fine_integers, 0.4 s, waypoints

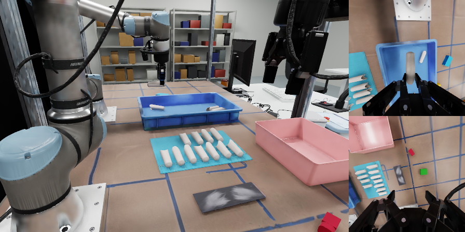R 496 -461 350, -7 1 -100, -21 -98 0, 87. L 378 238 222, 4 26 -97, 10 96 26, 28. Camera 213 -791 448, 20 90 -37, 98 -22 1
49560,-46121,35000,-31154,3248,1125,8715,37775,23765,22174,1693,30794,4074,2804

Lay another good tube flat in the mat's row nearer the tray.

49569,-46103,35008,-31156,3244,1124,8720,39807,16411,18020,-6514,29754,2321,2
